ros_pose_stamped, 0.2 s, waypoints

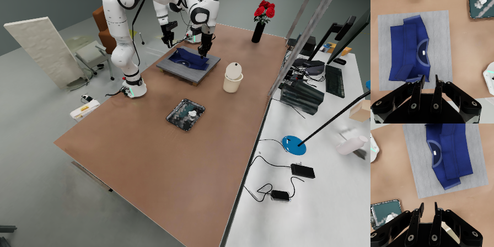R 409 -145 253, -8 0 -100, 25 97 -3, 35. L 63 -93 229, 20 -2 -98, -11 -99 0, 35. Camera 850 -1146 862, -31 50 -81, 86 51 -2
right_pose: {position: {x: 0.4092, y: -0.1446, z: 0.2533}, orientation: {x: -0.127, y: -0.991, z: 0.007, w: 0.042}}
right_gripper: {position: 0.0348}
left_pose: {position: {x: 0.0633, y: -0.0928, z: 0.2293}, orientation: {x: 0.993, y: -0.055, z: 0.102, w: 0.004}}
left_gripper: {position: 0.0346}

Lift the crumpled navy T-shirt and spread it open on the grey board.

right_pose: {position: {x: 0.4084, y: -0.1149, z: 0.2412}, orientation: {x: -0.028, y: -0.999, z: 0.005, w: 0.045}}
right_gripper: {position: 0.0357}
left_pose: {position: {x: 0.0640, y: -0.0945, z: 0.2299}, orientation: {x: 0.993, y: -0.053, z: 0.105, w: 0.003}}
left_gripper: {position: 0.0358}
